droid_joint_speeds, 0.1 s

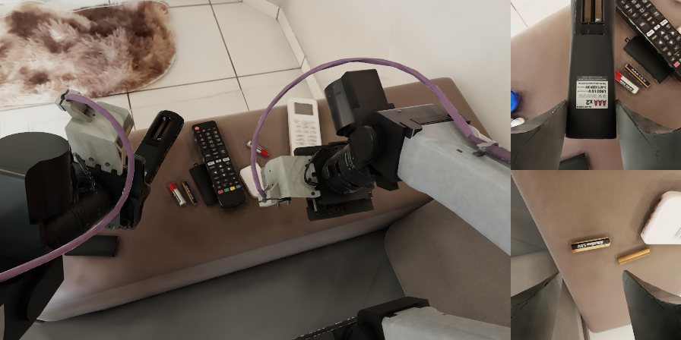R joints -3 77 43 -45 0 -87, 238 -277 56, 19 -2 -98, 98 -9 19, 59. L joints -26 79 31 14 11 0, 310 44 81, 65 -53 -55, -57 -81 10, 46. Camera 68 5 578, 39 -26 -88, -30 -94 15

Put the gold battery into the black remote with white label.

[0.00, 0.00, 0.00, 0.00, 0.01, 0.01, 0.33, 0.00, 0.15, -0.13, 0.35, 0.01, 0.00, 0.66]
